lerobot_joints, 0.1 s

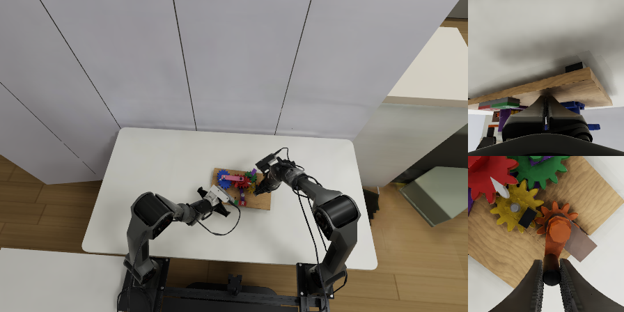R joints 31 106 -66 -2 44 -10, 329 -130 87, 12 9 -99, 61 -79 0, 13. L joints -38 112 -31 0 -34 1, 302 52 31, 58 -48 -66, 64 76 1, 0. Camera -95 6 1091, 49 0 -87, 3 -100 1
{"right_j1.pos": 31.1, "right_j2.pos": 106.3, "right_j3.pos": -65.8, "right_j4.pos": -1.6, "right_j5.pos": 44.2, "right_j6.pos": -9.8, "right_grip.pos": 13, "left_j1.pos": -37.5, "left_j2.pos": 111.7, "left_j3.pos": -31.2, "left_j4.pos": -0.4, "left_j5.pos": -34.2, "left_j6.pos": 1.5, "left_grip.pos": 0}

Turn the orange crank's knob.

{"right_j1.pos": 33.9, "right_j2.pos": 107.9, "right_j3.pos": -67.8, "right_j4.pos": -2.1, "right_j5.pos": 45.2, "right_j6.pos": -6.7, "right_grip.pos": 0, "left_j1.pos": -37.7, "left_j2.pos": 113.4, "left_j3.pos": -30.3, "left_j4.pos": 0.0, "left_j5.pos": -31.4, "left_j6.pos": 1.4, "left_grip.pos": 0}
